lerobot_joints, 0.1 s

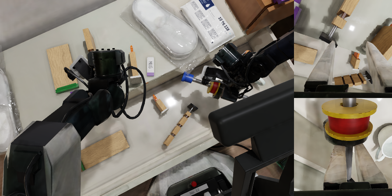R joints 24 114 -59 3 -12 -29, 307 -196 -12, -1 -1 -100, 73 -68 0, 14. L joints -30 104 -82 9 28 -42, 449 159 115, 43 0 -90, 40 -89 19, 44. Camera 251 119 762, 17 -7 -98, -40 -92 0
{"right_j1.pos": 23.7, "right_j2.pos": 114.1, "right_j3.pos": -59.4, "right_j4.pos": 3.3, "right_j5.pos": -12.2, "right_j6.pos": -29.2, "right_grip.pos": 14, "left_j1.pos": -29.6, "left_j2.pos": 104.0, "left_j3.pos": -82.4, "left_j4.pos": 9.4, "left_j5.pos": 27.9, "left_j6.pos": -41.8, "left_grip.pos": 44}

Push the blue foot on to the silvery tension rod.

{"right_j1.pos": 24.0, "right_j2.pos": 113.9, "right_j3.pos": -59.1, "right_j4.pos": 2.6, "right_j5.pos": -12.3, "right_j6.pos": -28.8, "right_grip.pos": 0, "left_j1.pos": -27.5, "left_j2.pos": 105.3, "left_j3.pos": -89.3, "left_j4.pos": 12.2, "left_j5.pos": 25.5, "left_j6.pos": -31.2, "left_grip.pos": 44}
